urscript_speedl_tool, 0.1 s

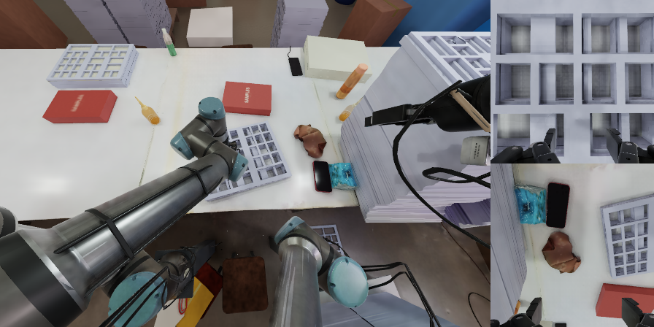R 346 276 228, 0 88 48, -100 2 -4, 87. L -89 642 296, 0 100 -6, -96 -2 -29, 60. Camera 1436, 3 92 38, 100 -3 0

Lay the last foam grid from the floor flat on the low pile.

speedl(in_tool([0.000, 0.000, 0.000, 0.00, 0.00, 0.00]), a=5) # right
rq_move(0) # right
speedl(in_tool([-0.001, 0.028, -0.049, 0.00, 0.00, 0.00]), a=5) # left
rq_move(81) # left
